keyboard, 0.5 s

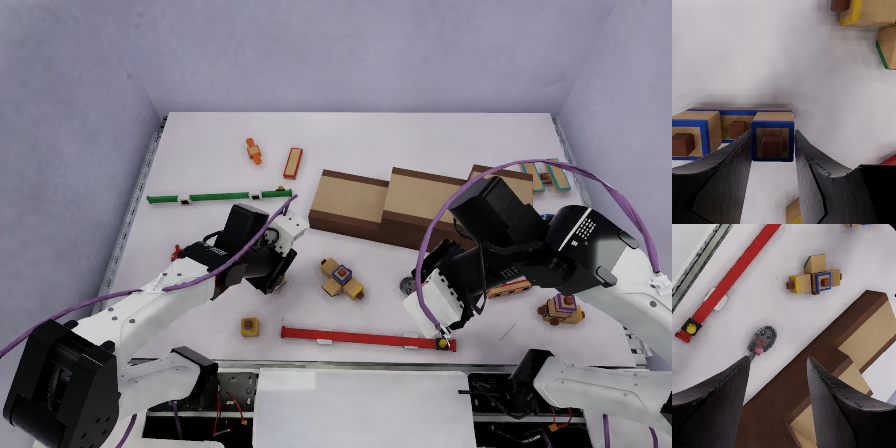R 131 596 236, -60 80 -4, -57 -39 72, 45. L -145 784 339, 36 84 41, 75 0 -66, 31. Camera 836, -2 86 51, 100 2 0

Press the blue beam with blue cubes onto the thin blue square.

L> f2 x31
